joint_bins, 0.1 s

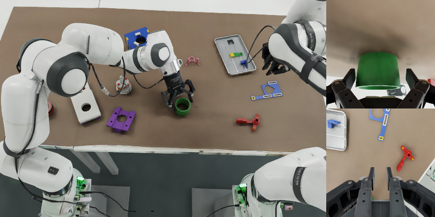R joints 21 -33 -16 -140 -9 108 77, 385 -385 246, 1 0 -100, -91 -41 0, 24. L joints -20 33 -28 -107 -33 118 -53, 329 -86 22, -61 -38 -69, 52 -85 1, 88. Camera -181 9 1031, 44 0 -90, 3 -100 2

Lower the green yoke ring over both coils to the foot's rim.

128 128 128 128 128 128 128 70 128 128 128 128 128 128 128 255
